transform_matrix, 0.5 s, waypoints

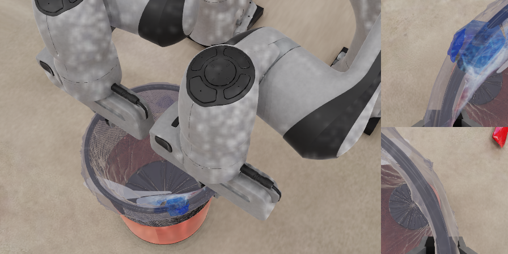R 492 -112 274, -1 1 -100, -1 -100 -1, 9. L 497 108 275, 0 1 -100, -1 -100 -1, 8. Camera 726 230 891, -42 -30 -86, -58 82 0
right matrix: 1.000 -0.010 -0.009 0.492 -0.010 -1.000 0.012 -0.112 -0.009 -0.012 -1.000 0.274; gripper: 0.009
left matrix: 1.000 -0.009 0.000 0.497 -0.009 -1.000 0.011 0.108 -0.001 -0.011 -1.000 0.275; gripper: 0.008

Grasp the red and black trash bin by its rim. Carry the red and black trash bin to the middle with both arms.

right matrix: 1.000 -0.002 0.001 0.500 -0.002 -1.000 0.002 -0.112 0.001 -0.002 -1.000 0.239; gripper: 0.000
left matrix: 1.000 -0.006 0.004 0.500 -0.006 -1.000 0.003 0.106 0.004 -0.003 -1.000 0.239; gripper: 0.000
